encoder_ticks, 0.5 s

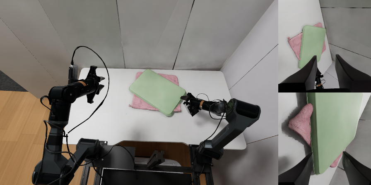R joints -17 108 -33 -84 -47 -69, 332 -240 71, 51 61 -61, 33 51 79, 52. L joints -2 54 -69 -17 64 -73, 250 239 388, 69 -31 -66, 64 -17 75, 34. Camera -124 48 953, 50 2 -87, 4 -100 0
1855,3272,1670,1091,1512,1257,52,2030,2659,1265,1851,2771,1215,34

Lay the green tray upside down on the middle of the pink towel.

1840,3205,1693,1085,1510,1262,52,2030,2659,1265,1851,2773,1216,35
